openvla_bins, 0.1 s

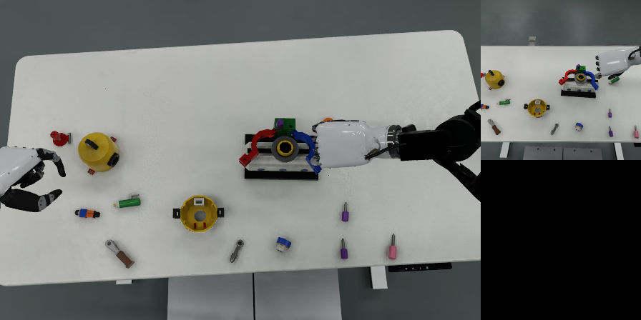R 178 -3 836, 1 36 93, -100 -1 2, 31, tips -42 124 188, -44 175 205, -49 122 151, -69 128 142, -89 134 133. L -320 41 763, 65 23 72, 11 -97 21, 23, tips 37 99 198, 41 158 210, 44 111 155, 65 115 148, 87 119 142. Camera 959, 0 -30 -95

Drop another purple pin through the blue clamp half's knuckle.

130 131 125 128 128 128 101 128 128 128 128 128 128 128 128 128 128 128 128 128 128 128 128 128 128 128 128 128 62 128 128 128 128 128 128 128 128 128 128 128 128 128 128 128
